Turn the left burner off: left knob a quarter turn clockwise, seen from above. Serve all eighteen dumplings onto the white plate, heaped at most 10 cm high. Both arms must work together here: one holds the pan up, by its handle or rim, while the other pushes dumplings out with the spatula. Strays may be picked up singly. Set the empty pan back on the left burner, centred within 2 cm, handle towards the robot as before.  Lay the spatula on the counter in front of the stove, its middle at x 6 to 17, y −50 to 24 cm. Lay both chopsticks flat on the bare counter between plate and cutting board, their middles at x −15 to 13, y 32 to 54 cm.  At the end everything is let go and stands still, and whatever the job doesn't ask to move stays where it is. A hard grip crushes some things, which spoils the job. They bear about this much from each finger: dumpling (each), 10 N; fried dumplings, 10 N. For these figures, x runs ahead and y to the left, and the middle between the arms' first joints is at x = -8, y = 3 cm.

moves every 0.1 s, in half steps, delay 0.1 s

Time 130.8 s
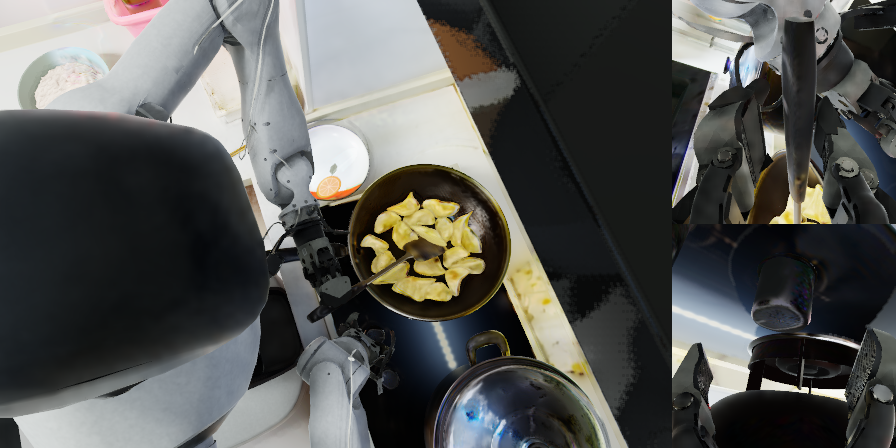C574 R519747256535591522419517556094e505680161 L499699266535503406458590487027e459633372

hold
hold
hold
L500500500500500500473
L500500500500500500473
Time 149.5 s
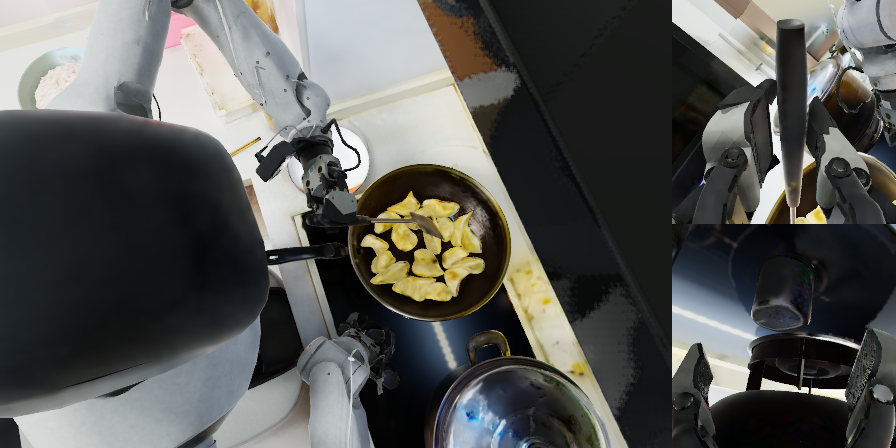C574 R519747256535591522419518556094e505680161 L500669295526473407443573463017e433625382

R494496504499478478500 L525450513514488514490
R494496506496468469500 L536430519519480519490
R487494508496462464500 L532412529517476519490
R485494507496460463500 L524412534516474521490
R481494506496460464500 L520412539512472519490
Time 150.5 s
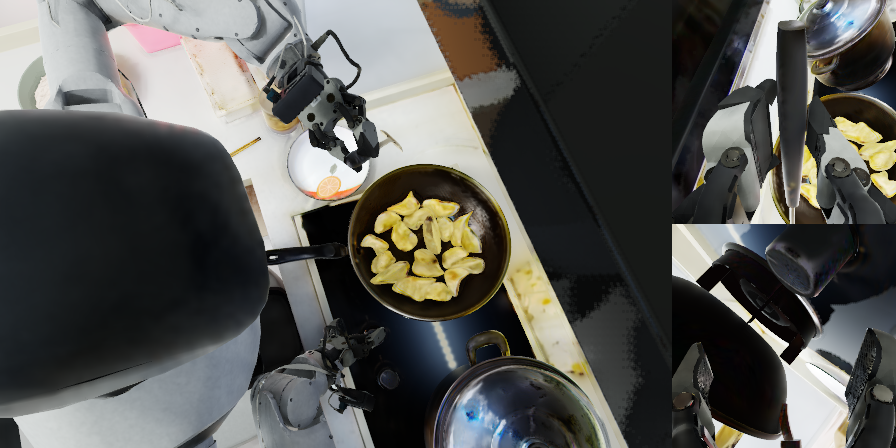C574 R516741262562561550428570504094e503677156 L509639312562509422431553451017e395641380

R486496503493464461500e484494479 L486442563493476521490
R482500502493464461500 L479452569492474523490
R481500506494462464500 L467466580497470520490
R482498508494464464500 L458476587504468518490
R478488515494466464500 L446484591506466513490
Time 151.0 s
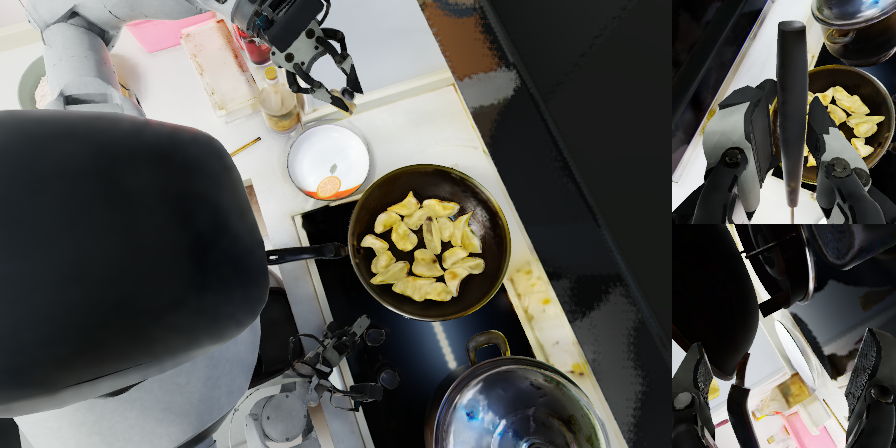C574 R511737266559541570460590481094e501674152 L503628329576521438435536433017e390652376

R467482520496466464500 L438486590508466507490e482564468
R460474524496462463500 L432488584508468503490e489570466
R453472524495462460500 L432484578507468498490
R456468522495462460500 L450488556505476498490
R454468522495462462500 L466492535505486498490
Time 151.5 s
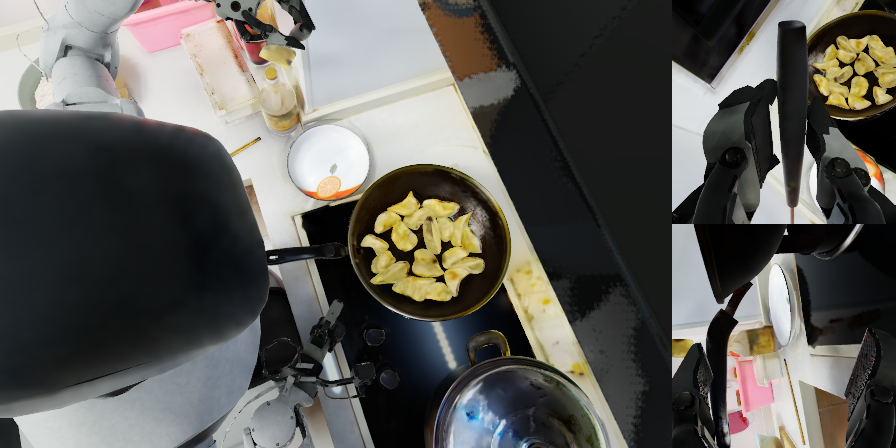C574 R501729273543525587502596471094e502672151 L487625350588529464454537419016e385665369

R453464530497462461500 L486498516502494501490e508516496
R450462539497460461500 L496502505e513512500
R449462552496462463500e517504519
R452462562498464463500e521512531
R464468553501474475500
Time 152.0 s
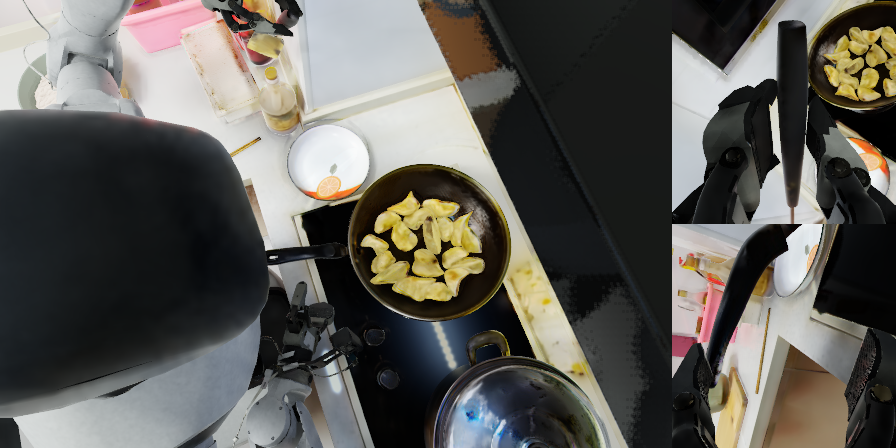C574 R487721283519519596544586475094e505671153 L484625354590529468458539418016e386668368

R474474537502482484500
R487484519503490491500
R495490509
hold
hold
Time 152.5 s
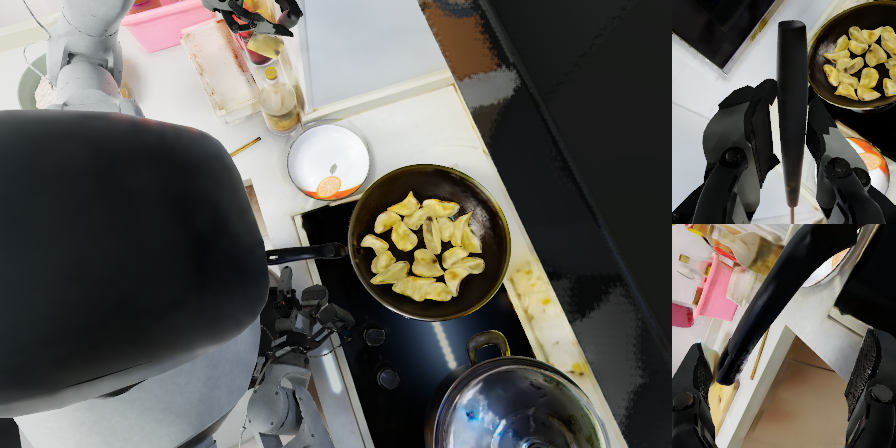C574 R483717289509516598556581481094e508672158 L484625354590529468458538418016e386668368

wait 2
R501500509
R502502518
R504504536
R502504547497502501500
R500504553
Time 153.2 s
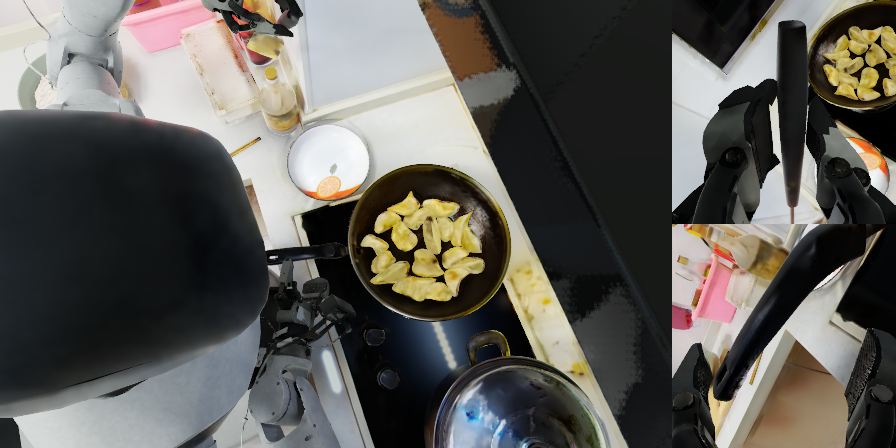C574 R483718294510517598556581481094e510675162 L484625354590530468458538418016e386668368

R498504552
R501506545
R502506537
R502506524
R501506515
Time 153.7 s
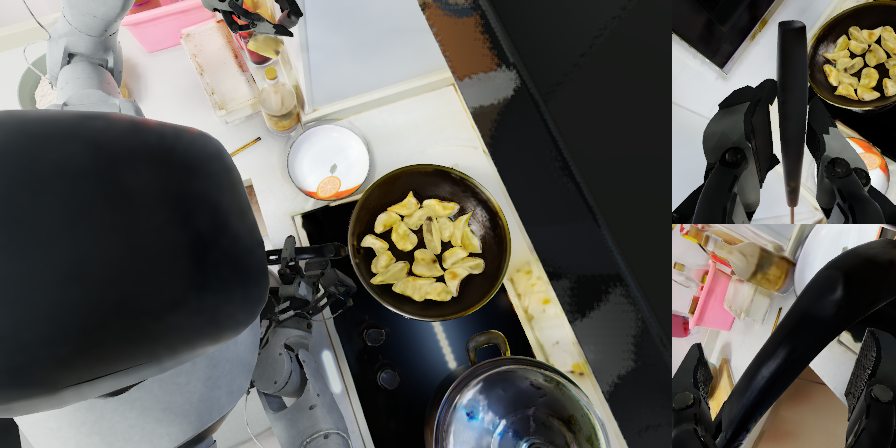C574 R484718305510517598555581481094e512680172 L484625354590530468458538418016e386668368

R500504506500500500460
R499504502500500500460
R500504500499500502460
R502494501502500501460
R503490503503500497460
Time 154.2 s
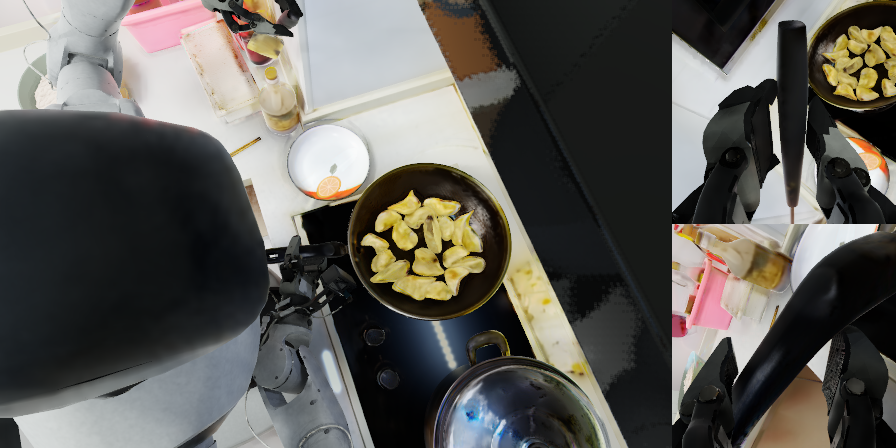C574 R483721306510519598554581479060e512681173 L484625354590530468458538418016e386668368

R503488503503500497460
R503488503503500497460
R503488503503500497460
R503490503
R503490503
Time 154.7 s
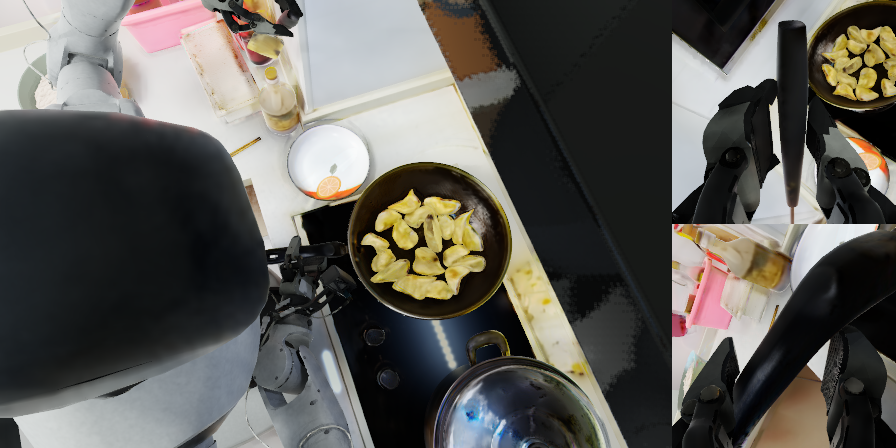C574 R483720305510518598555581479059e512681173 L484625354590530468458538418016e386668368

R503492503
R503492503
R503482503
R503474503
R508464503
R510462501e500492487
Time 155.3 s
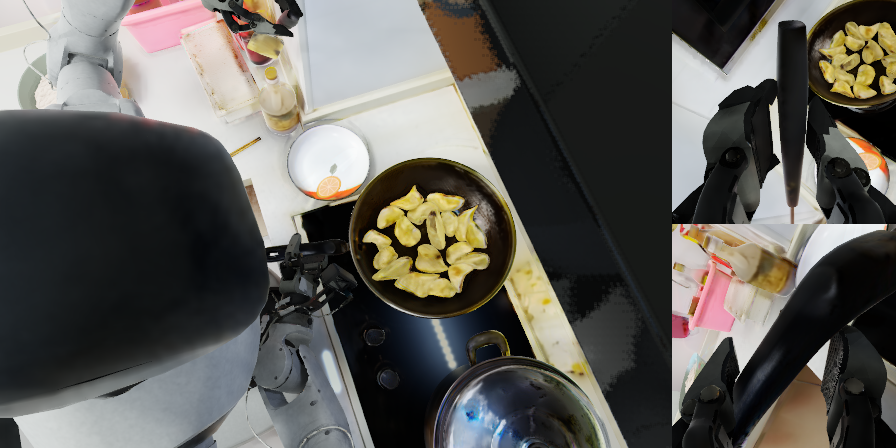C574 R484717306510517598556581480059e513680173 L484625354590530468458538418016e386668368

R508468503e498494489
R506474502
R498492499
hold
hold
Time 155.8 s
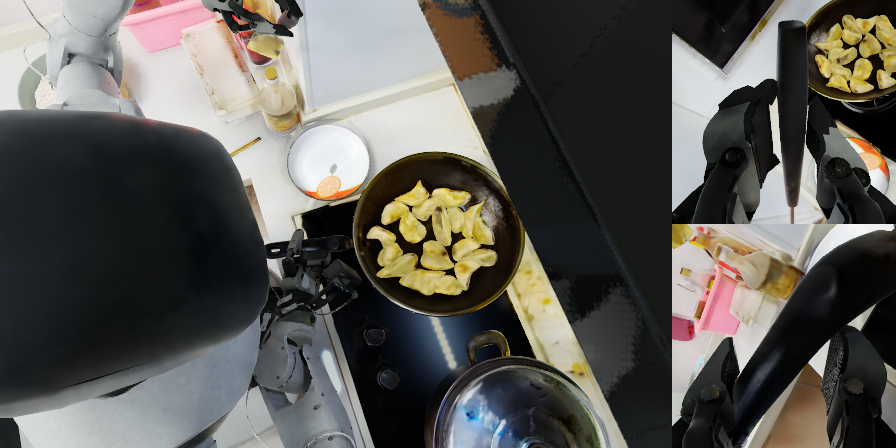C574 R485711307510517598556581480059e513678171 L484625354590530468458538418016e386668368

hold
R498494499498496506490
R496490499495494507490
R492474497494486511490
R492460497493480514490
R494444498492476516490
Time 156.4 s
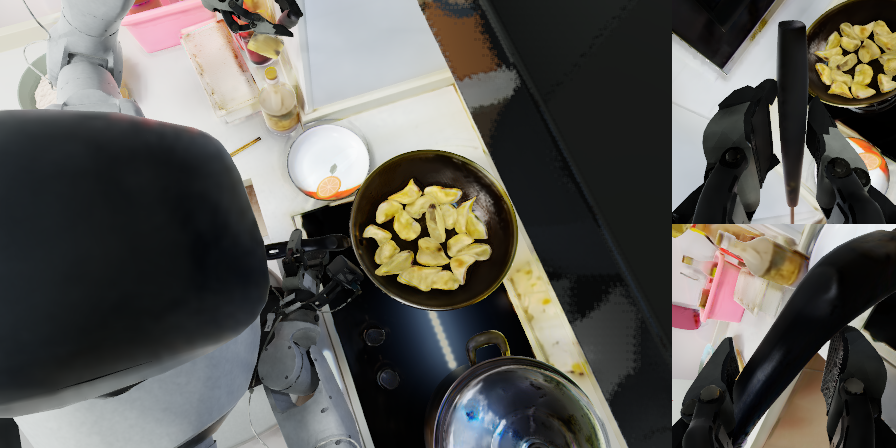C574 R483709306501522597551583480059e514675170 L484625354590530468458538418016e386668368

R501434498493478514490
R500428500495478515490
R496428501492478516490
R487432500489478517490
R485436501489478517490
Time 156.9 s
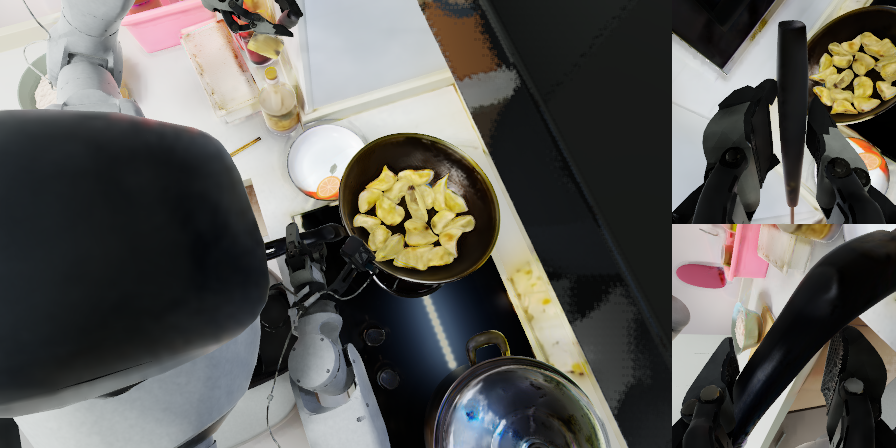C574 R479696305477531592541589481059e519664168 L484625354590530468458538418016e386668368

R485444501489478517490
R489450500489478517490e513484517
R500456500489478517490e513486517
R504454501491476520490
R506458502493476521490 L501498498
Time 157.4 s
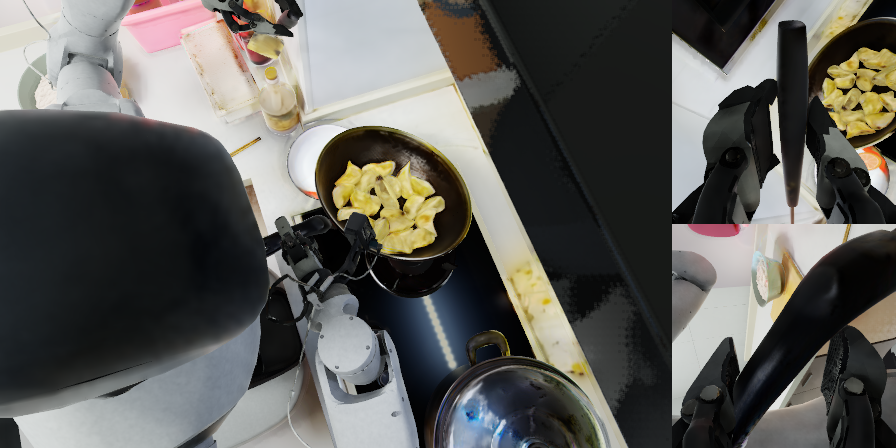C574 R473684302453536581531592478059e523657171 L484625354590530468458538418016e386668368

R508460501493476519490 L501498496504502501490
R512460502493476519490 L506494489509504505490
R512458502495476520490 L510492484514506509490
R512458502494474521490 L511490481515508512490
R512458502494474521490 L512488479517508512490
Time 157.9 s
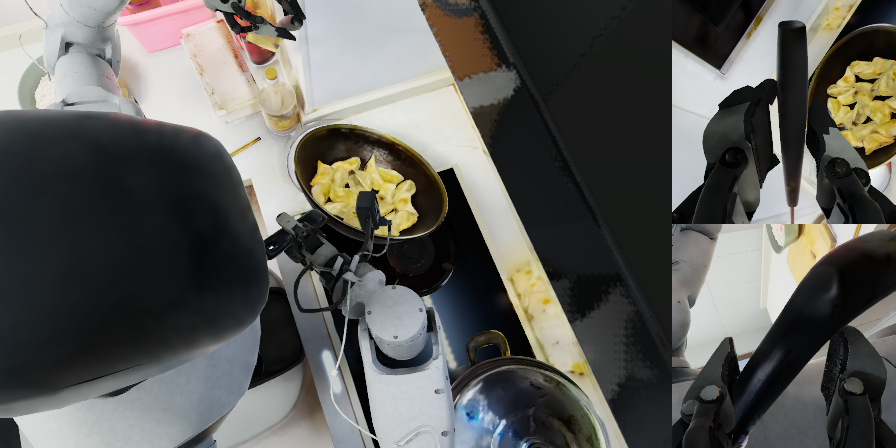C574 R473677300431534564523594476059e526653179 L485624351587536467454542422016e387662372

R508458503494476523490 L512488479517506512490
R503462503492480523490 L511490481517506512490e526446528
R501474503494486517490 L508492488510504508490e523466519
R498476499494488517490 L505492493505504504490
R499476497493486521490 L503496497505502504490
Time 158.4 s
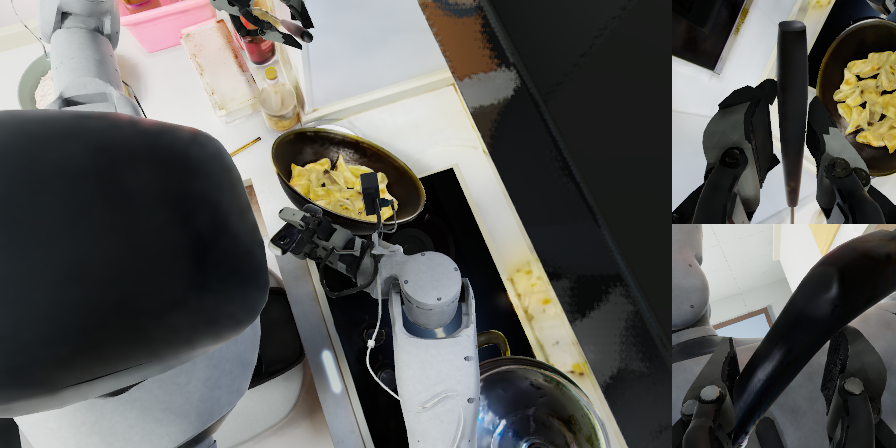C574 R473670299417528548516595472059e529651189 L488622347582547467446545429016e391650378

R494478498491486520490 L503498497
R496480499491488520490
R499478497491486520490e500508530
R497478497491486520490
R498478499495490520490
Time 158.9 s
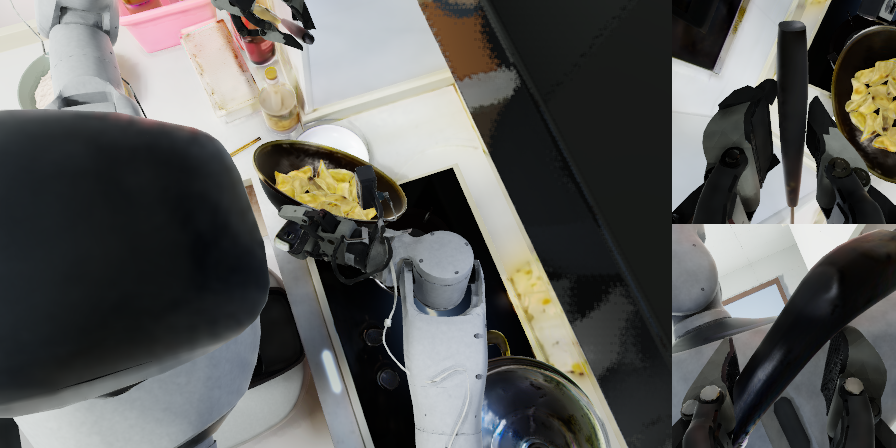C574 R471668297409523535510593465059e530651195 L488621346581549468444546431016e392648378

R500478500496492518490
R501482498497494514490
R501484498499498510490
R501484498500500511490
R501486498500500511490
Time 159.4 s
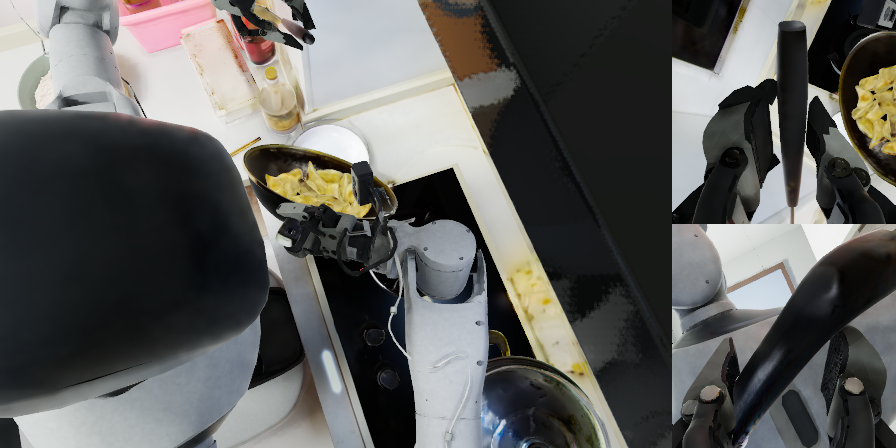C574 R471667297407521531508592463059e530652199 L488621346581549468445546431016e392648378

R499484496500498511490
R503492499500498506490
R502496501
hold
hold
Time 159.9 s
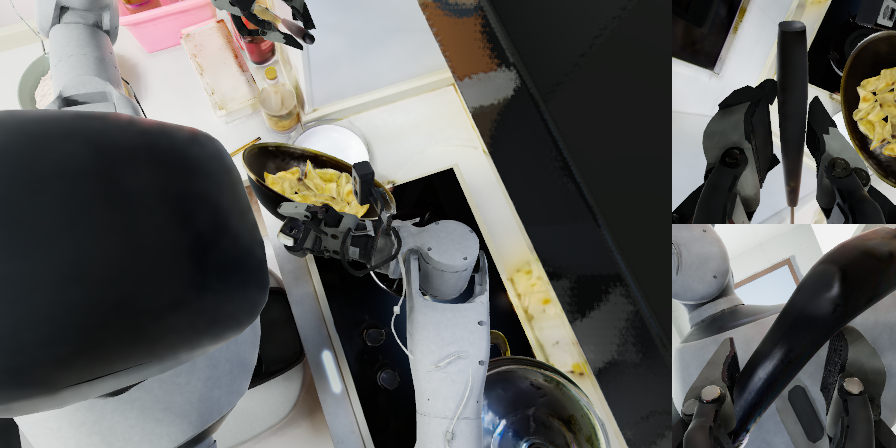C574 R471665297406517530505593463058e530652199 L488621346581549468445546431016e392648378

hold
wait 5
L503498497496502501490
R498500499 L505494493490502503490
R494500500501502498490 L510492489477502505490
R489498500 L515492486468504506490
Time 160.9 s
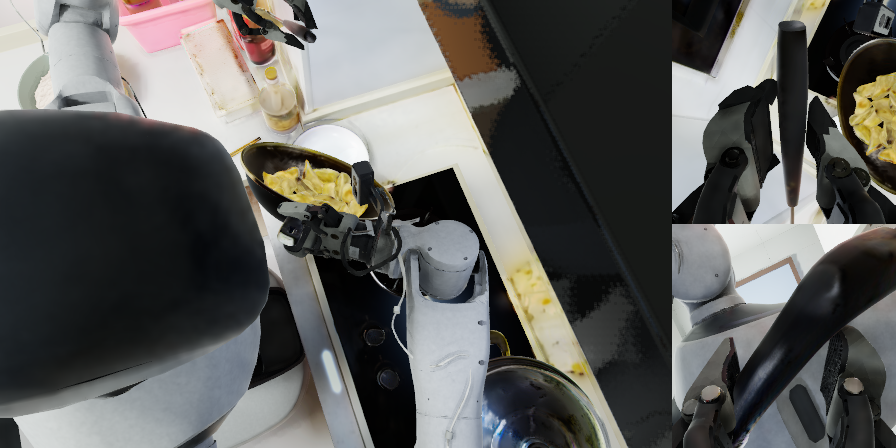C574 R471665297406517530504593463058e530652199 L489620345580548464444542429016e392647379

R487498500499502497490 L518496492466504507490
R487496500 L519498494464502506490
R489496500499502497490 L520504499462502505490
R489496500 L520508503460500505490
R489496500499502496490 L523514508460498505490
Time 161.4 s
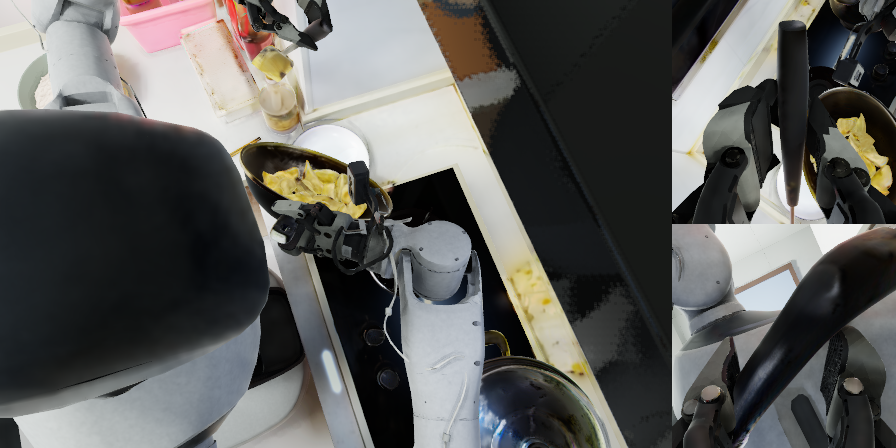C574 R469665298407518532505592462058e530652199 L494619343578537449441516421016e391648378

R489494502e503488499 L522518510460498505490
R489494502 L521526514460498505490
R489498500499500496490 L520530516460496505490
R487502502 L517538517460494505490
R487500502499502496490 L515544516462494505490
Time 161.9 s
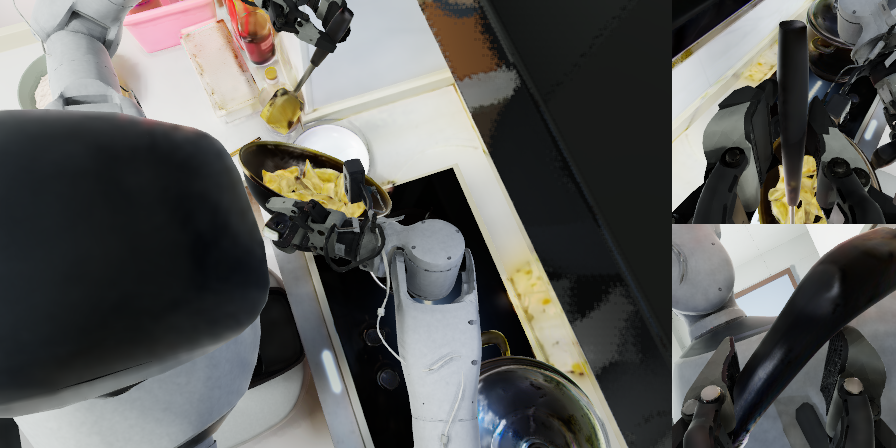C574 R467664299408520534506592461058e530650199 L499624346578520441443486419016e389655375

R487500502 L513552517463492504490
R489500500499502496490 L513554517463492504490e486558467
R493500502 L505554510467492503490e486558463
R494498500 L498546506472494501490
R496496499 L483532489483496500490
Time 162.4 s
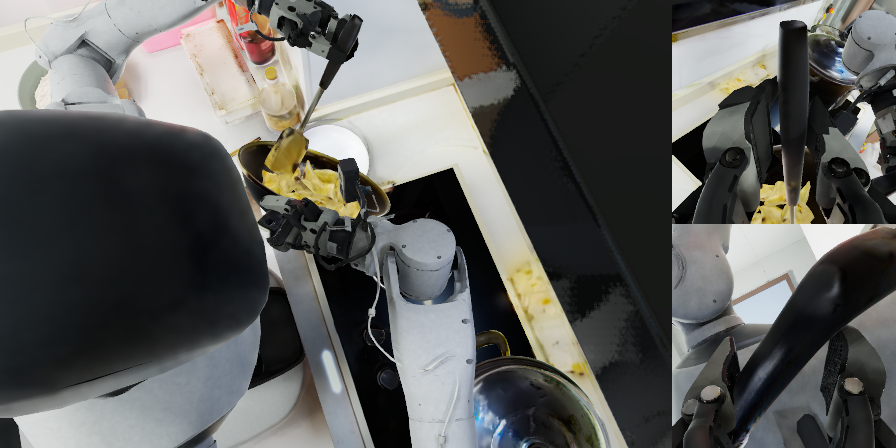C574 R465665300409522535507592460058e530650199 L502636350582504443449460424016e385666368

R496498499 L471522479491498501490
L468520478
L470524483500498500490
L479532494503496497490
L484538503504494495490
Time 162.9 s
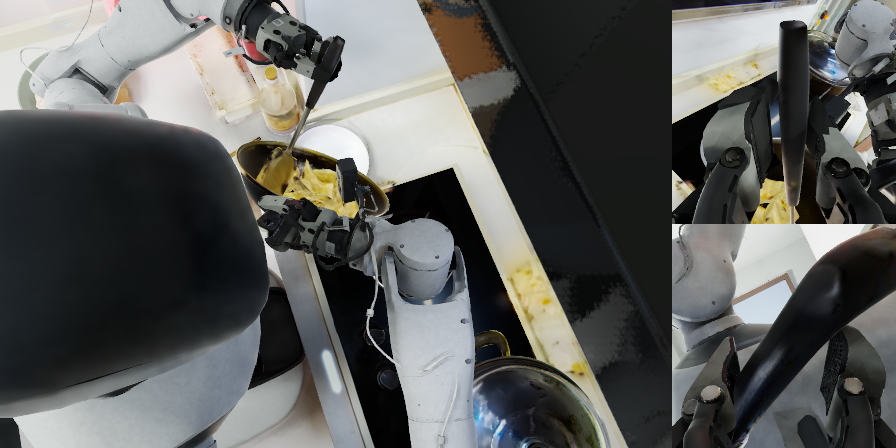C574 R464665299409522535507592460058e530650199 L496643346584501445451457424016e379674359

L490542509504494495490
L494540506506496496490
L497542508506496496490e501530468
L499542508506496496490e504532470
R500496500 L503542510506496496490
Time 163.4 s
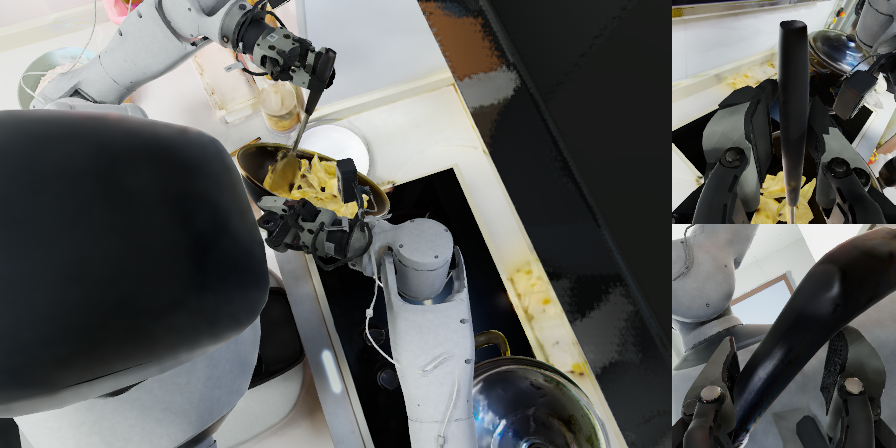C574 R464665299409523535508591460058e530650198 L494652348586499449452464420016e377681351

R500496500 L504540512506498496490
R499494497500500500490 L506536508508498496490
R499494497 L505534504512496496490
R499494497 L505528487518498496490
R498496495 L507522475521498495490
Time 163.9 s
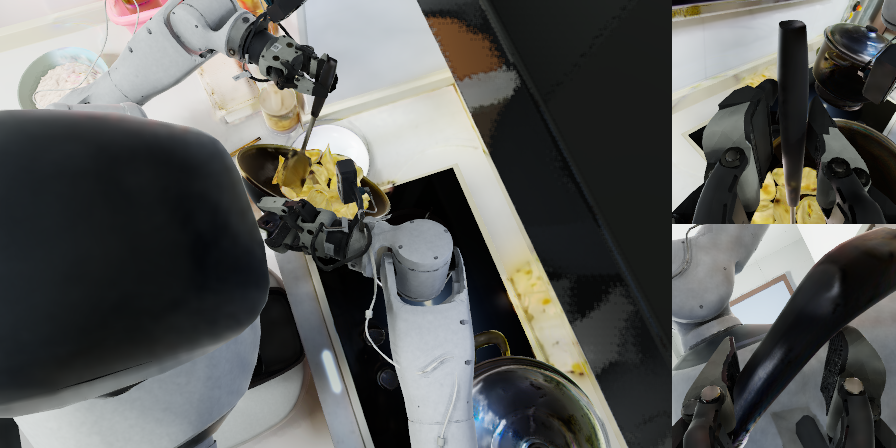C574 R464666299409523535508591460058e530650198 L496659350588499452453474416016e379686345

R496494494499500502490 L507520469524500494490e520532467
R496494494 L509520469525500494490e522532469
R496492494 L512520479525498496490
R496494494 L514516486523500495490
R496494494499498502490 L518512498520498497490
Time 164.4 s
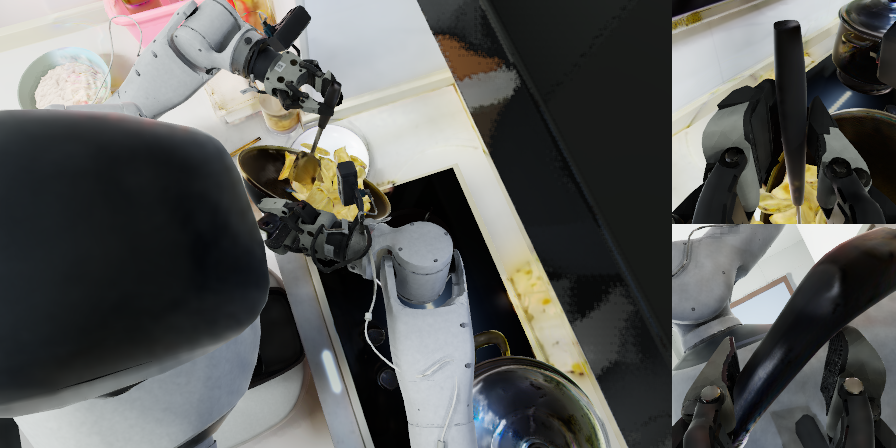C574 R464666299410523536507591459058e530650197 L498662344588502453453494412018e384692340

R494494494 L520510509518496498490
R494494494 L523508519515496499490
R494494494497498503490 L527508527513494500490e515496524
R493496491 L527506531512494502490e511492529
R493498491497498503489 L525506530509494503490
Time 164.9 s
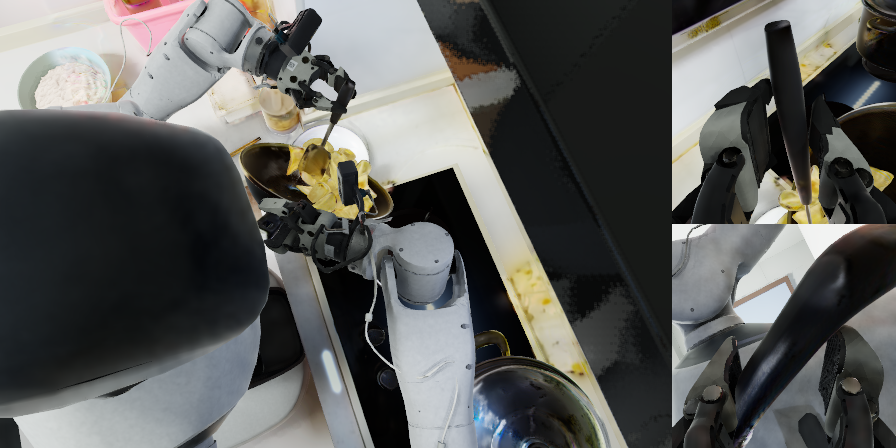C574 R464665299410523536507591460055e530650197 L504663347590506456456506410020e389694342

R500500500500500500490 L500500500500500500490
R500500500500500500492 L500500500500500500490
R500502500500500500492 L503502503
R500502500500500500492 L504504508
L501504504
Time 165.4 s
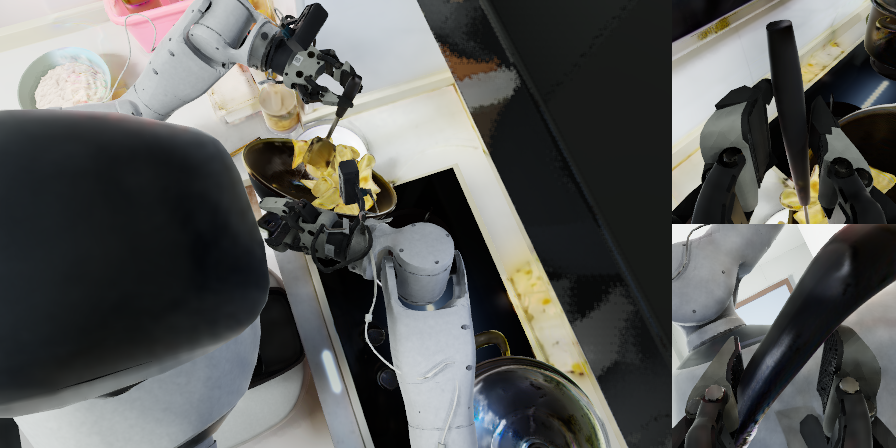C574 R464664299410523537507591460052e530650197 L506662349590506457457507410020e390694344

L499504502
L499504502
L499504502
L498502499
L497500497
L494494492
L494488487
L493476483e482482515
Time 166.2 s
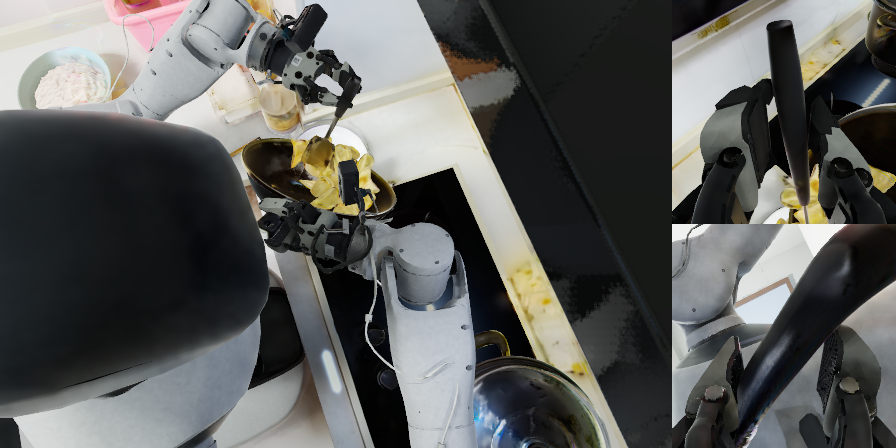C574 R464664299410523537507592460052e530650197 L505662348590507458457507410019e390693345

L492468482e480478520
L493452483
L496440488500502500484
L492428487504502499485
L492426487507502498485
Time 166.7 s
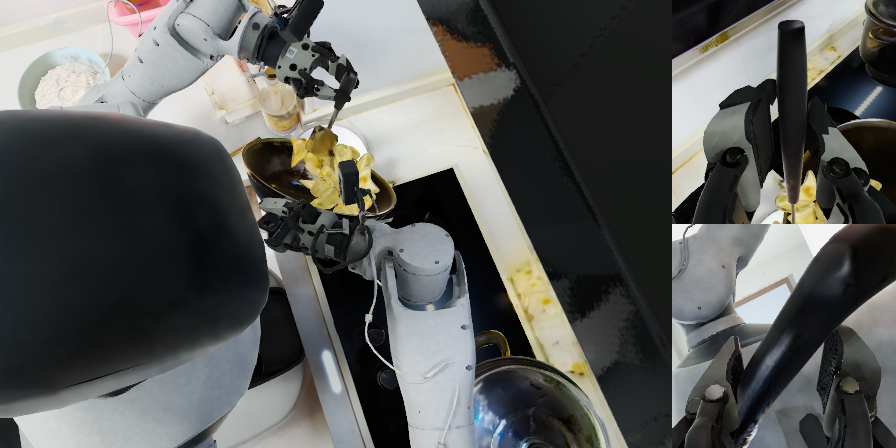C574 R464664299410522537507592460052e530650197 L504651346590508458458507410016e388687352

L486430486518504502490
L481438489528506506490
L476440489531506507490
L476442489533506508490
L476444489535506508490
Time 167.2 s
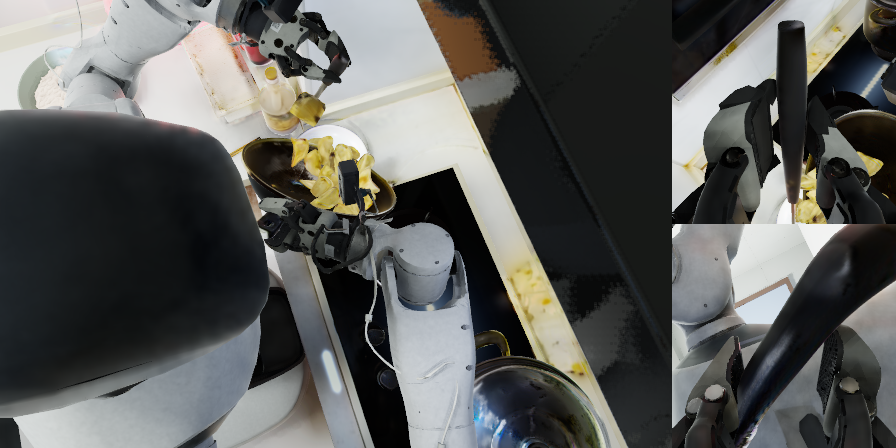C574 R464664299410523537507592460052e530650197 L500636344588522458454522414016e389673366

L476444491535506508490
L476444489535506508490
L478444490533506508490
L478446490533506508490
L477448492531506507490
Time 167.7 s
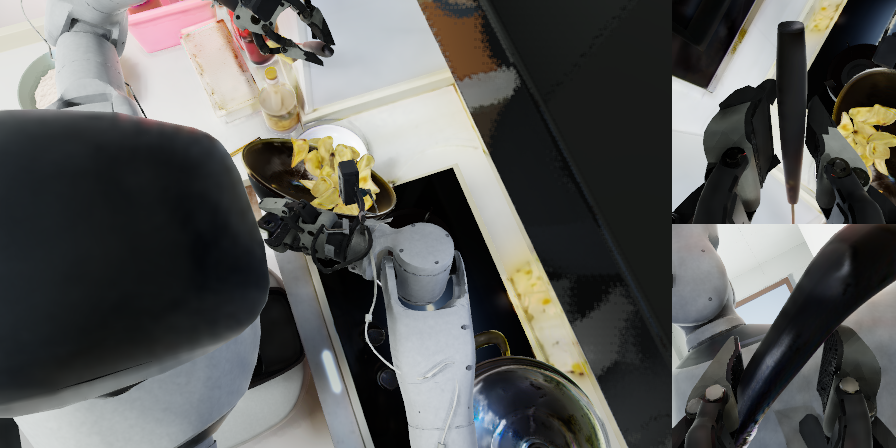C574 R464664299410523537507591460052e530650197 L494623342583542465447543427016e393653378

L484460492523504506490
L489472494514504503490
L494488494506504502490
L498494495
L498498495
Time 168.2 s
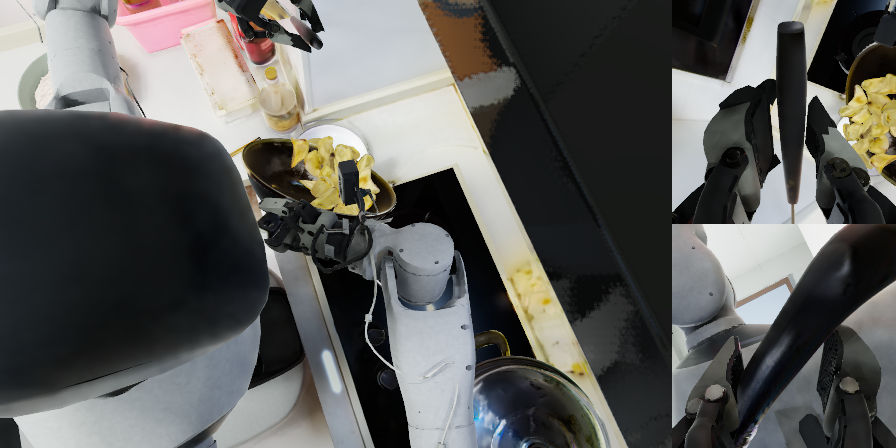C574 R464664299410523537507591460052e530650197 L491616342581551470444551435016e395640381

L498500495
L499500496
L499500496
L499500496
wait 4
R499500497 L503504497496498501490
L508506496491498501490
R499500496500498500490 L517518495480496503490
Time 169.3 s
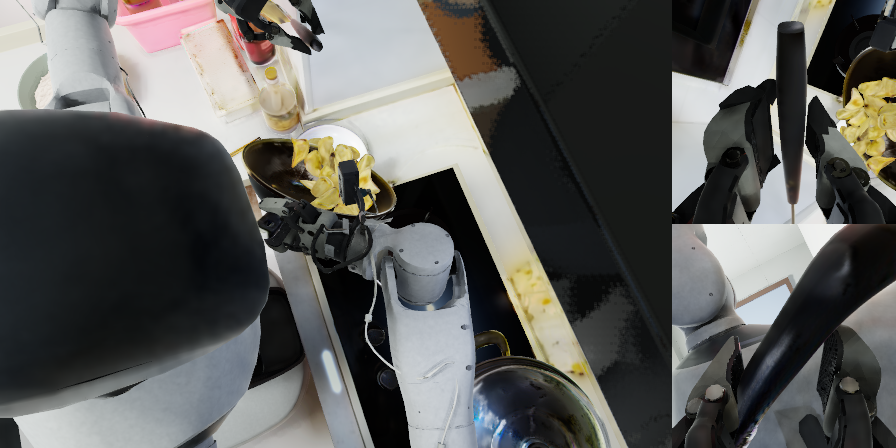C574 R464665299410523537507591460052e530650197 L491616341581550468443550434016e395641380

R498498493 L523526495471496504490
R499498491500496500490 L526534499466494505490
R501498492 L526538503464492504490
R500498494 L524544509463492502490
R504498495500498500490 L525548513463490502490
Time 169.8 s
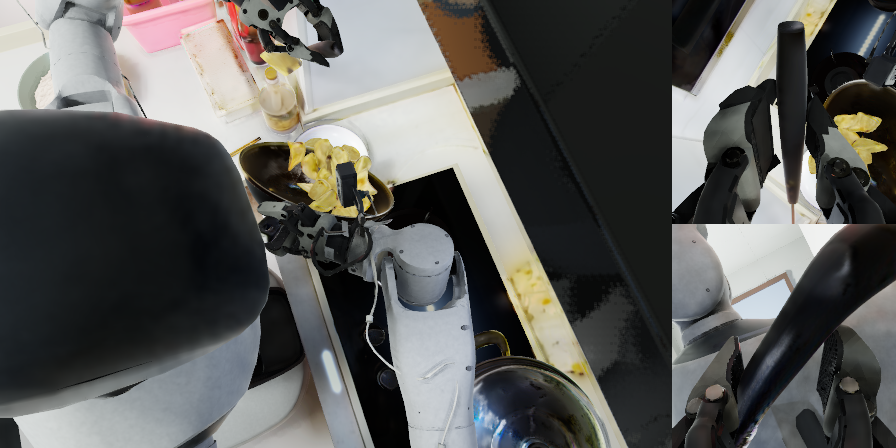C574 R464665297409523535507591460052e530650197 L497623340581542460446529421016e393648379

R502498494 L522552516466490501490
R502498494 L519552519467490499490
R503498497500498500490 L515558522465488498490
R504498495 L513562524465488498490
R503498497 L508568524465488498490
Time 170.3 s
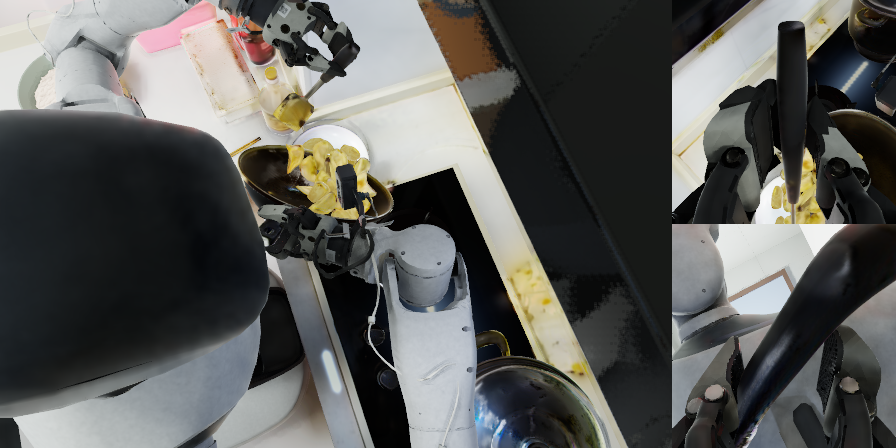C574 R464665296408523533508591459052e530650196 L502636345586527457454504411016e388664371

R503500497503498499490 L505570527467486499490
R503500497 L502548518479490499490
R504498499 L496546511482492498490
R504498499 L493554514480492497490
R504498499 L484558509483492500490
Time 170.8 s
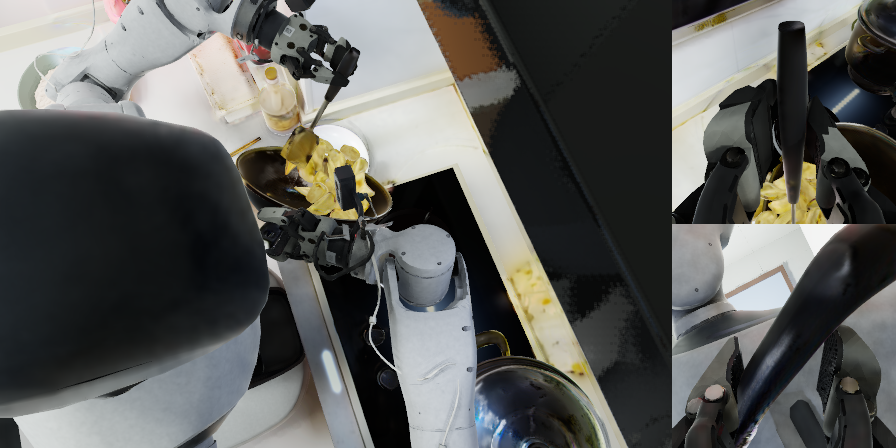C574 R464665295408523531509591460052e530650196 L503649350591515460462486409016e383678359

L476548502491496501490
L478538490503498499490
L483532488509498499490
L494520476516504497490
L503514474520506497490
